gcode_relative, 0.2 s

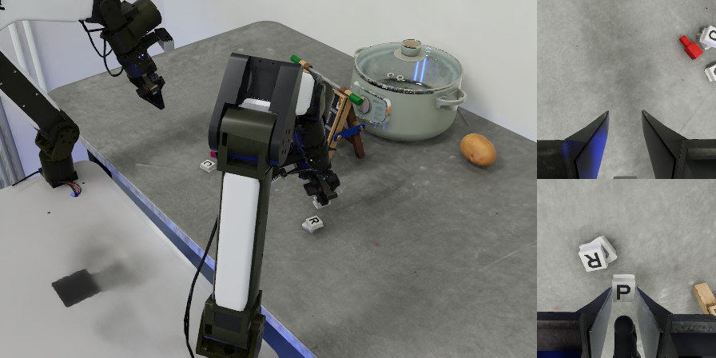R 336 -121 52, 24 -4 -97, 40 91 6, 21. L 237 297 99, 33 -7 -94, -23 -97 0, 31. Camera -263 -715 736, 49 62 -61, 78 -62 0

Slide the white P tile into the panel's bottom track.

T1 G91 G1 X4.9 Y25.3 Z2.3 A5.3 B-5.5 C-15.3 S8.0
T2 G91 G1 X0.0 Y0.0 Z0.0 A0.0 B0.0 C0.0 S31.2
